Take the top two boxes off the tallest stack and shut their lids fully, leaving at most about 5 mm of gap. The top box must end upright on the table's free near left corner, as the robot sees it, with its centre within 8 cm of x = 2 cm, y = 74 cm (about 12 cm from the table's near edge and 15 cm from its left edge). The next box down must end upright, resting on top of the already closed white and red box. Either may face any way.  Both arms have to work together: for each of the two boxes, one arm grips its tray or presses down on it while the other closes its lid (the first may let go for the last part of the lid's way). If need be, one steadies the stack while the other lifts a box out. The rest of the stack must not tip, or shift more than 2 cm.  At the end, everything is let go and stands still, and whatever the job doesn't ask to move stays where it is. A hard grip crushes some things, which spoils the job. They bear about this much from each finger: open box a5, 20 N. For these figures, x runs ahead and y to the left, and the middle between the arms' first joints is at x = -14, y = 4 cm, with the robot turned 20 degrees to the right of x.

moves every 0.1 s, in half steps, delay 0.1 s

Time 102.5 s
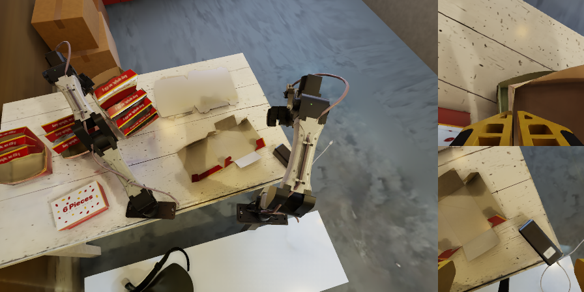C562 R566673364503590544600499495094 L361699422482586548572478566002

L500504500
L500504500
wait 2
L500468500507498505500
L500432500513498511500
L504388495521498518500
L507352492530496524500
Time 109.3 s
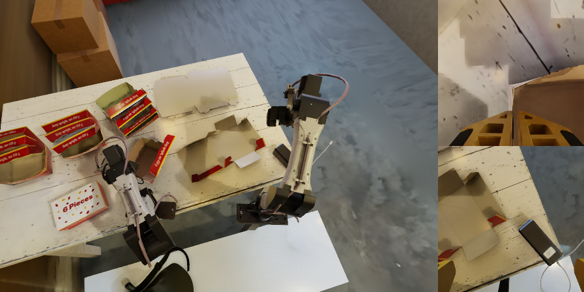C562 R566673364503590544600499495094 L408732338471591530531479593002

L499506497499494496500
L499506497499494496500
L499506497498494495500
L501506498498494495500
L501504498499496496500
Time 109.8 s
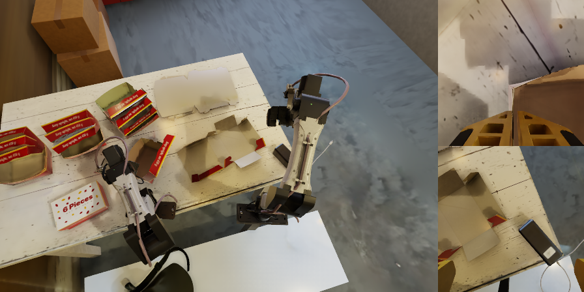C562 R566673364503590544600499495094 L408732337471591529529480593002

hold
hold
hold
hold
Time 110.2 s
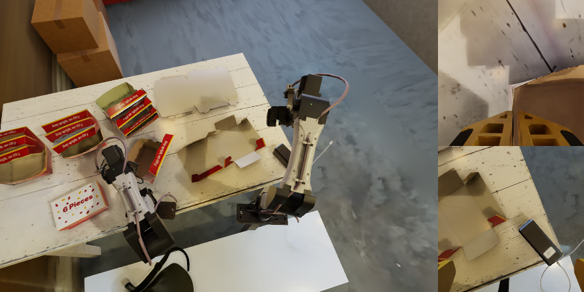C562 R566673364503590544600499495094 L408732337472592529528479594002

hold
L500500500500500500519
L499500502500500500519
L500500500500500500509
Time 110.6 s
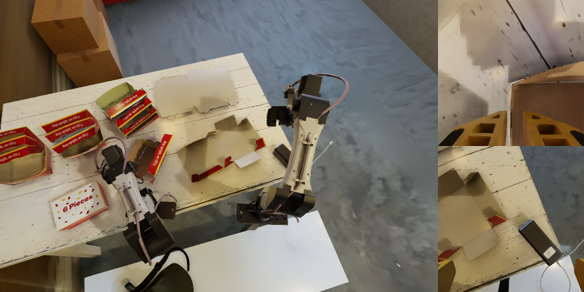C562 R566673364503590544600499495094 L408732337472592529528479594016

hold
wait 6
L499482496497500501500
L501464492
L495450496501510504500
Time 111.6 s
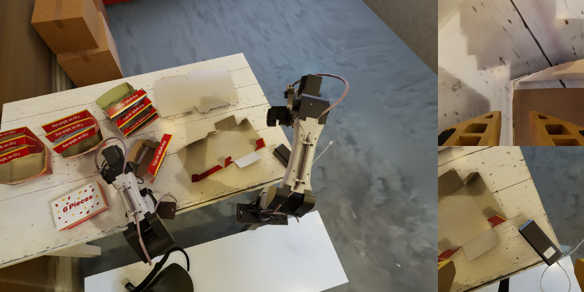C562 R566673364503590544600499495094 L410733335474593526527482594020

L486440508510520508500
L488454510514536509500
L493464514514550507500
R472510496499494504460 L498472518514556507500
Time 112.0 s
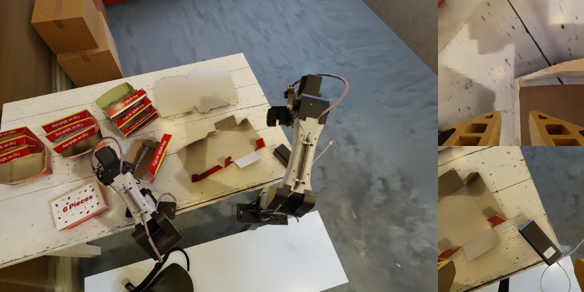C562 R566673364503590544600499495094 L407727334474592531533479592020

R444520490498490506460 L501472522516560508500
R436524487497488508460 L501472522514554509500
R433520484499492508460 L501472522514550509500
R429520485500492511464 L501472522514548507500
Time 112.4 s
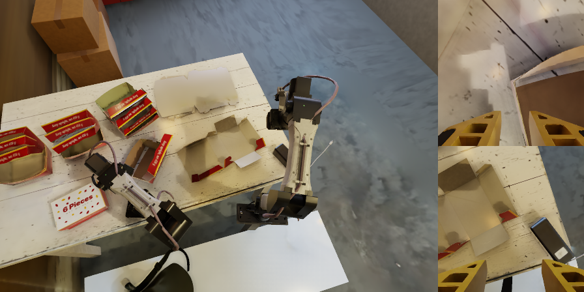C562 R557677363497591542600501504023 L407726335481590540552475582020

R420526481500490511483 L499472521514548507500
R448518485499496508500 L499474519512538507500
R446518485499496508500 L499474519514538509500
R437520486498494510500 L498474516514538509500
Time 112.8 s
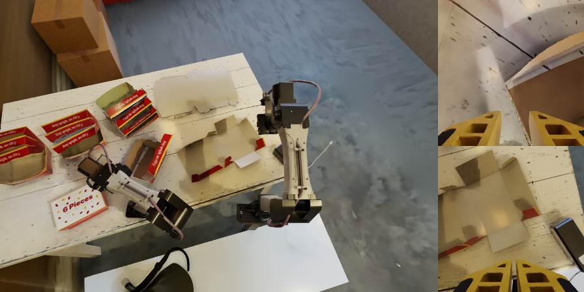C562 R546680362491591541599505511002 L407726336487588546563472572020

R422528480498492512500 L496472518514542509500
R448518485498498510500 L498474516512534509500
R449518483497498509500 L496474518514536509500
R438520484498494510500 L496474516516536510500
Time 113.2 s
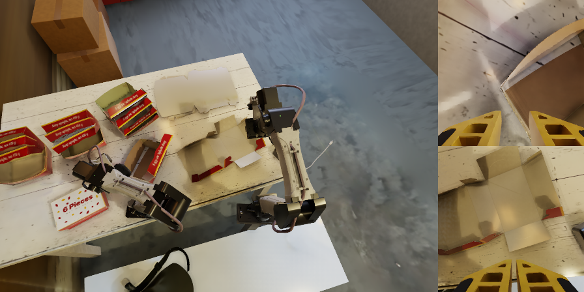C562 R536684360484591539598509517002 L407725336493586550573470562020

R424528481498490510500 L494474517517540511500
R422530480496492511500 L496474518519542513500
R422530480496492511500 L493474519520544514500
R422530480496492511500 L493476519522544516500
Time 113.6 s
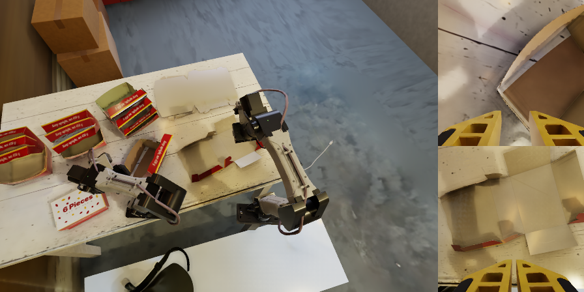C562 R522689358476590536595515527002 L407724337501584554581468549020

R450522484495498509500 L494476517518534515500
R450524484493498508500 L494476517520532516500
R439528486495494509500 L492476516520534514500
R423538483493490508500 L492480516520536514500
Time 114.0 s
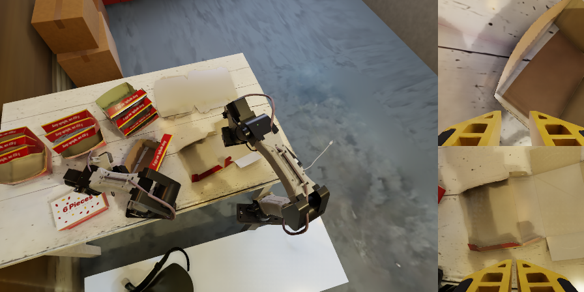C562 R512691356469588535593520532002 L407724337507581558588467535020

R450532486492494505500 L493480514519530513500
R450532486492496505500 L493478514520530516500
R437532486493494506500 L490476516522532516500
R421540482491490507500 L490478516522534516500
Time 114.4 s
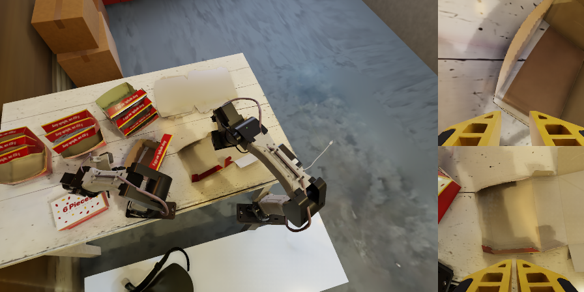C562 R501695354464587533590523538002 L406725338514578561592467521020

R448536485490494503500 L490480516520526516500
R449534488490496503500 L490480516520528516500
R436532487494496504500 L491480514520530514500
R420538486493494506500 L489482513522534515500
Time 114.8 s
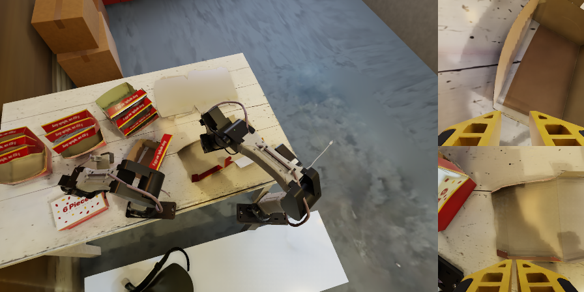C562 R491699353459586529587527542002 L407725338520575563595468508020

R449534488491498501500 L489480513520526516500
R451534493492500499500 L488480515522526516500
R446530497 L489480513520526516500
R437528498 L489484513520526514500
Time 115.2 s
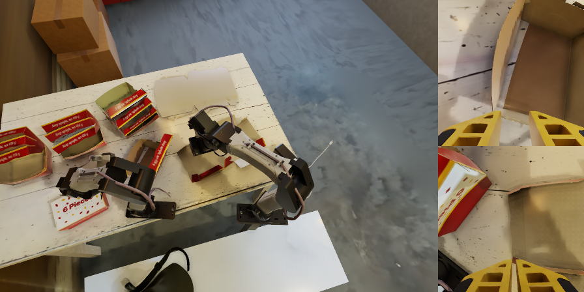C562 R481705352458587525585529544002 L407725338526572565596471494020

R444520503 L489484513520524514500
R461502507 L489482513517518512500
R466492511504504506500 L487482512515516512500
R466490511504504506500 L488482510516514510500
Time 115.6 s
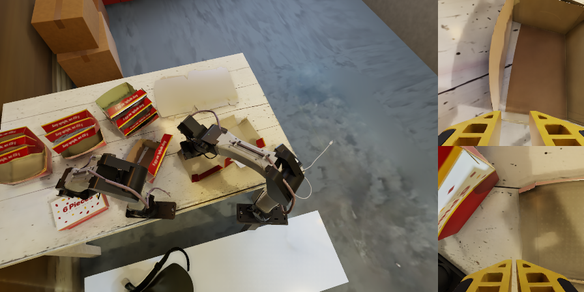C562 R475709351459588523585528544002 L406725339530570565595474484020

R462492510503504503500 L490484511514512509500
R468496507 L490484511514510509500
R469494508 L490484511514510509500
R471492509505502504500 L490484511512508507500
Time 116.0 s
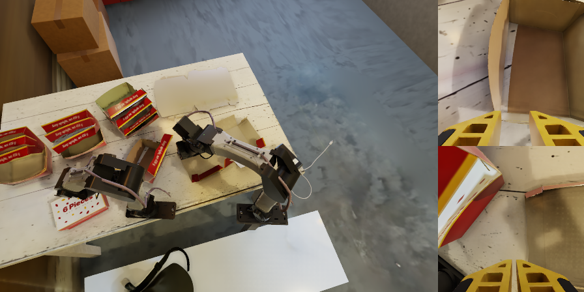C562 R471711352459588523586528543002 L406725339532569565595476478020

R471492509505502504500 L490484511512508507500
R471492509 L490484511512508507500
R476492508 L490484511511506506500
R480490508 L490484511511504506500
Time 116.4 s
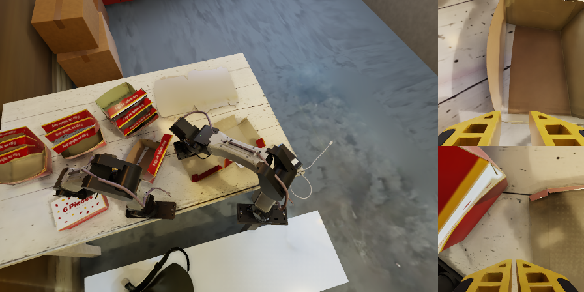C562 R469712352459588524585528544002 L406725339534568565594477475020

R485488507 L490484509509502503500
R486486508 L493486508508502503500
R486486508 L496492505
R490490505 L497496503
